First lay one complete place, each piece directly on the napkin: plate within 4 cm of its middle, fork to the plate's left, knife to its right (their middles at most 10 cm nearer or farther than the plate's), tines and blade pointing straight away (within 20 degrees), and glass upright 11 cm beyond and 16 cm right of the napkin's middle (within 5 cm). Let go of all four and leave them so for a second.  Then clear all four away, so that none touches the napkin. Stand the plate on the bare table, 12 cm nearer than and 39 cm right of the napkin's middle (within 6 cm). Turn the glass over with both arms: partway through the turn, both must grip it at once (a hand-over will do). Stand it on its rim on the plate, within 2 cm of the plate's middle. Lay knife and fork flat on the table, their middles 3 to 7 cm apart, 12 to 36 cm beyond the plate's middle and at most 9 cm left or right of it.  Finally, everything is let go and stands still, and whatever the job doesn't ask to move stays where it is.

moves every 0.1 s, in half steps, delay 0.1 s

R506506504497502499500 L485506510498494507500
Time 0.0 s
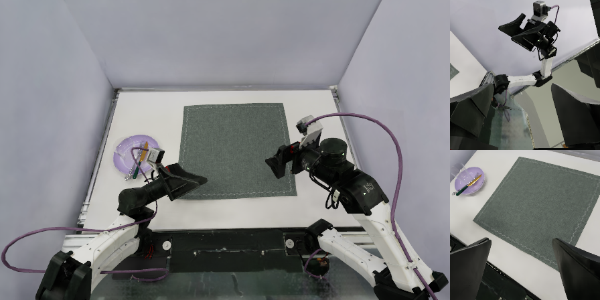C559 R537664345445539574583520552091 L480670325588466534487415449092

R512510508495504498500 L468514518499486515500
R523520515492506495500 L447524531497476525500
R529526519489506493500 L435528533498472533500
R532534522486506490500 L431536539494472541500
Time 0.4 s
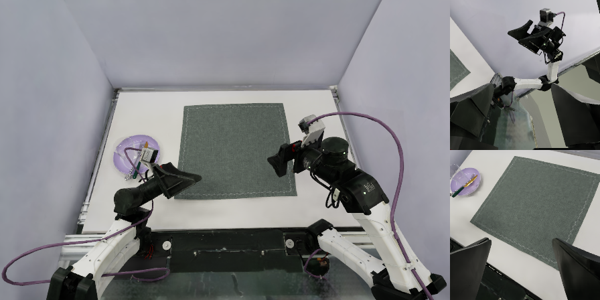C559 R541665347450541576586520546091 L473673329585473545500414449092

R533540524485504489500 L433540543491474544500
R534542523482504487500 L432544541489476545500
R537542524482504487500 L434546534492476546500
R537542524483504489500 L432540530494478545500
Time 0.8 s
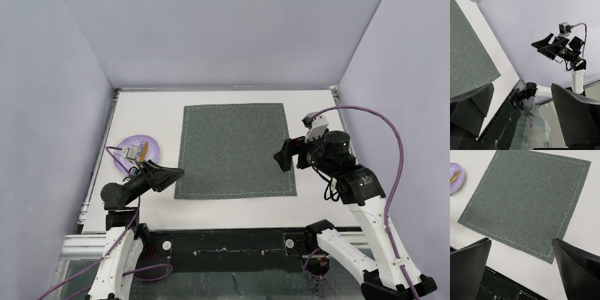C559 R549672352459552575591519537091 L459679338577494564529414457092

R537540524483504489500 L431538528496476546500
R536538523483504489500 L430540531496476546500
R536538523483504489500 L428544531496476546500
R537536524485504489500 L427544532496474546500
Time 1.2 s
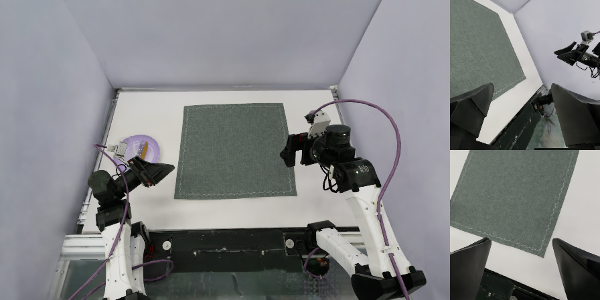C559 R554678356465560572594517531091 L449683344567509574549420466092

R540532526486504490500 L424542535499474548500
R540530526488504490500 L421536539499470549500
R540528526488504490500 L417532542501468553500
R538526526488504490500 L412528544501466553500
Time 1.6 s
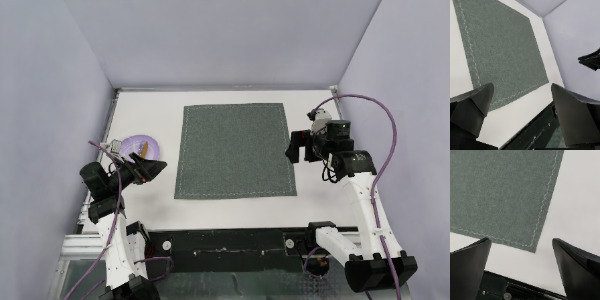C559 R561686361473569567596515524091 L438691349553524582567429478092

R540524528488506490500 L408526545503464554500
R544520531489508489500 L402524548503464554500
R546518532489508487500 L399520551503462554500
R549518533489510487500 L396514552504462556500
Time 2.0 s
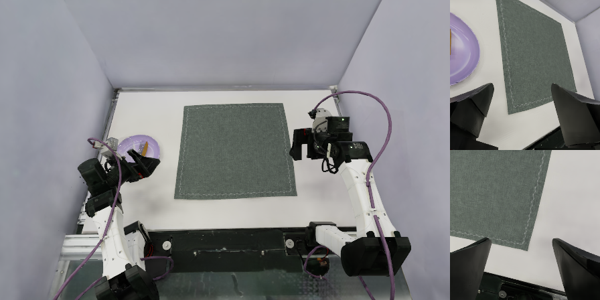C559 R567692365479576562598513518091 L427699355533537587582443493092

R549518533489510487500 L393504557507462557500
R551520532489510487500 L392496560510462560500
R551520532488510485500 L393492562512464560500
R551518534490510485500 L393488562513464562500
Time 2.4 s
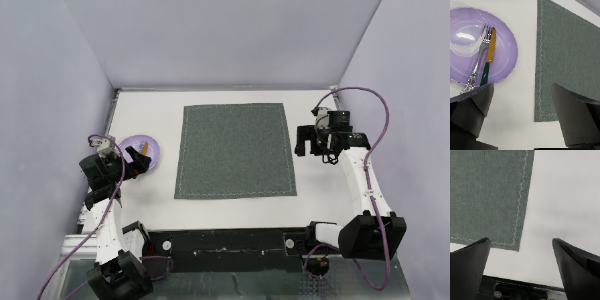C559 R574698369486582556599509511091 L414706361509547588591461511092

R549516533491510486500 L395488561511464558500
R537508524494508489500 L418482548511472547500
R531502520496506491500 L426480543512474543500
R524496519499504492500 L433476538512478538500
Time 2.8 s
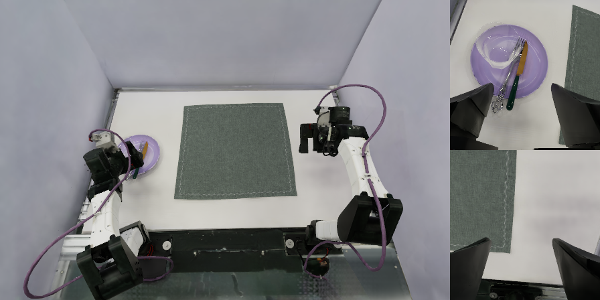C559 R579703372492586551600505506091 L403709366488549587595479524092

R522492519501504491500 L439480536512480536500
R522494518500504494500 L447484531510484533500
R518492514500502496500 L459480526511488528500
R516490515502502495500 L464478524511490524500
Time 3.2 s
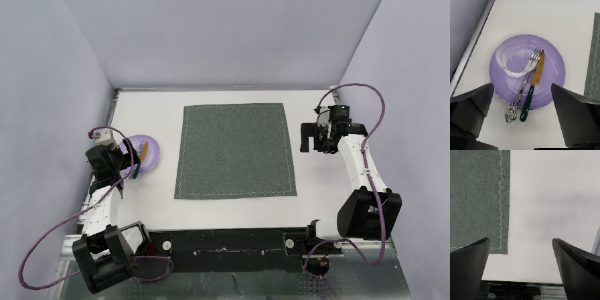C559 R581704373495587549600503505091 L396711369476547585594490532092

R516490513 L468478523510490522500
R514490514502502495500 L470480522510492520500
R514490514 L474480521510492520500
R515492516 L473482519510492520500
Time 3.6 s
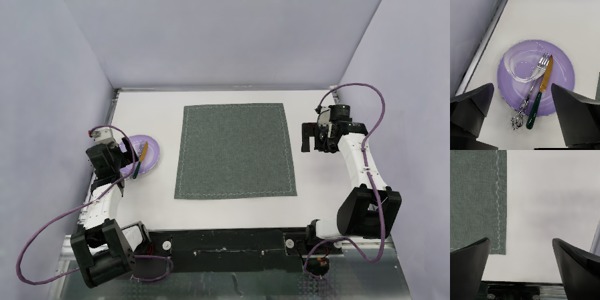C559 R582704374496588548600502504091 L393711371471546584593495536092

R514490514502502495500 L477480517509494518500
R512488515 L482478515508496516500
R510486515 L486476514509498514500
R508486514 L490474512509498512500
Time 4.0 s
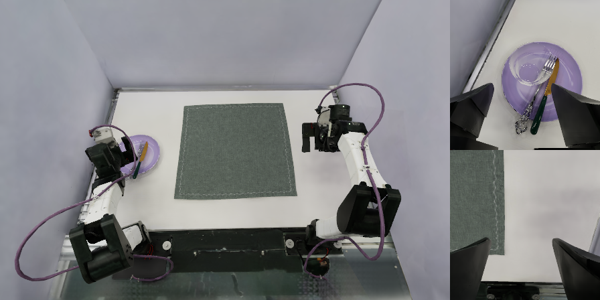C559 R583705374497588547600502503091 L391712372467545583593498538092

R507484512 L492476512510500509500
R507484512 L493478511508500510500
R504486511 L495480510507500508500
R504494505 L497486508507500506500
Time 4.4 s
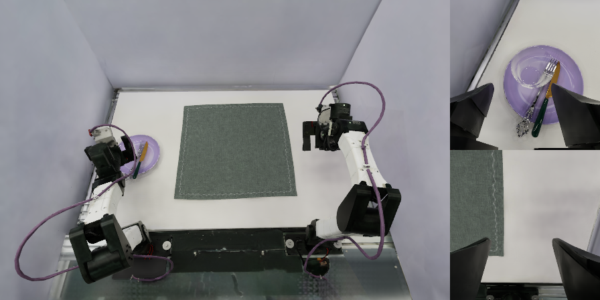C559 R584703376498587549600501503091 L390710373466541584593500538092

L498492505
L498496501
hold
L501506497
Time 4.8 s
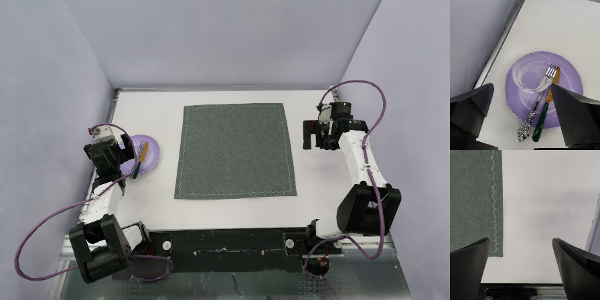C559 R584703376498587549600500503091 L390708374465538585592501538092

L501506497
hold
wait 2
L518518497
L538536494
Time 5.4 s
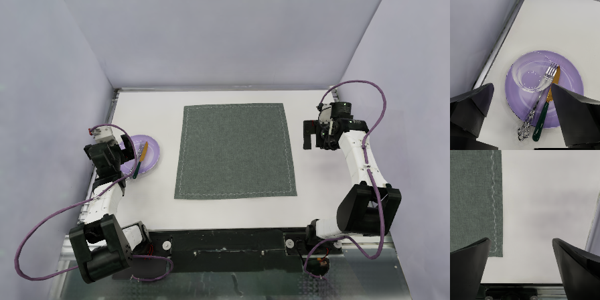C559 R584703376498587549600500503091 L390709373465539585592501538092

L537562501
L519572512
L498548518506494498500
L486534531510494498500
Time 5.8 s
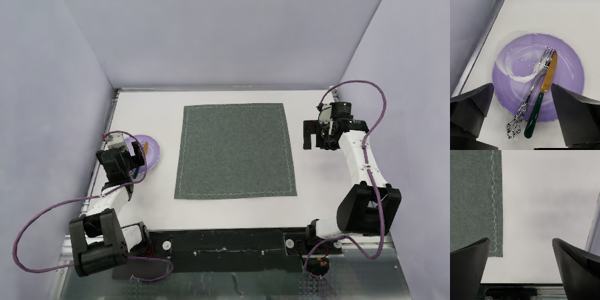C559 R584703376498587549600500503091 L396724372467546582593504536092

L485510544515496501500
L485502544517496500500
L486504542513496500500
L484490542515496501500
